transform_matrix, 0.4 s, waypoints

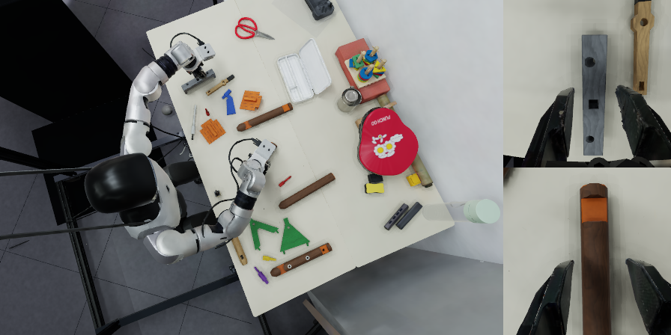R 358 24 57, 42 28 -86, 56 -83 0, 43. L 268 422 66, 26 5 -96, 17 -98 0, 36. Camera 240 -160 1040, 7 17 -98, 93 -37 0
right matrix: 0.718 0.556 0.419 0.358 0.479 -0.831 0.282 0.024 0.505 -0.002 -0.863 0.057; gripper: 0.043
left matrix: 0.948 0.175 0.264 0.268 0.168 -0.985 0.047 0.422 0.268 0.000 -0.963 0.066; gripper: 0.036

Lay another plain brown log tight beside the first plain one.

right matrix: 0.718 0.558 0.415 0.356 0.477 -0.830 0.290 0.025 0.506 -0.010 -0.862 0.059; gripper: 0.044
left matrix: 0.946 0.171 0.274 0.269 0.166 -0.985 0.042 0.420 0.277 0.006 -0.961 0.067; gripper: 0.037
